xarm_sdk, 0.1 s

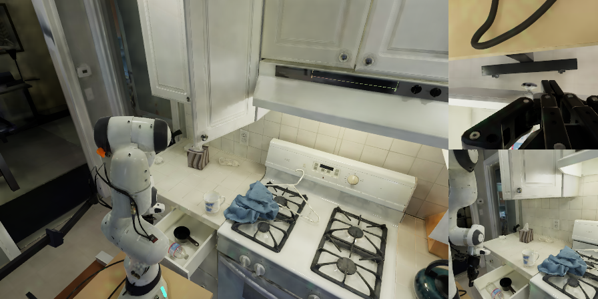R 162 168 -14, -34 -17 -92, 7 98 -21, 0. Camera -342 -504 980, 76 39 -52, 46 -89 0
arm.set_servo_cartesian([162.4, 167.9, -13.6, -167.3, -19.0, 171.9])
arm.set_gripper_position(3)

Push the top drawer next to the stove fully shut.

arm.set_servo_cartesian([156.1, 174.9, -54.5, -167.6, -19.9, 169.5])
arm.set_gripper_position(0)
